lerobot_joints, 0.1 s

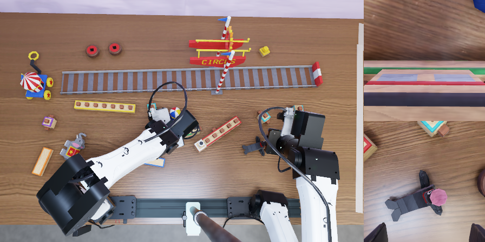R joints -10 52 46 -59 0 1, 205 -282 168, 41 -6 -91, -16 -99 -1, 48. L joints -49 95 54 -43 -13 -62, 224 57 64, 24 6 -97, 26 -97 1, 63. Camera 40 21 912, 28 -2 -96, 0 -100 2
{"right_j1.pos": -9.5, "right_j2.pos": 51.8, "right_j3.pos": 45.7, "right_j4.pos": -59.2, "right_j5.pos": 0.0, "right_j6.pos": 0.6, "right_grip.pos": 50, "left_j1.pos": -48.8, "left_j2.pos": 94.6, "left_j3.pos": 53.7, "left_j4.pos": -42.7, "left_j5.pos": -12.5, "left_j6.pos": -62.1, "left_grip.pos": 66}

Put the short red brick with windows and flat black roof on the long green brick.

{"right_j1.pos": -9.5, "right_j2.pos": 51.8, "right_j3.pos": 45.7, "right_j4.pos": -59.2, "right_j5.pos": 0.0, "right_j6.pos": 0.6, "right_grip.pos": 49, "left_j1.pos": -48.7, "left_j2.pos": 95.2, "left_j3.pos": 53.5, "left_j4.pos": -42.8, "left_j5.pos": -12.1, "left_j6.pos": -62.0, "left_grip.pos": 23}
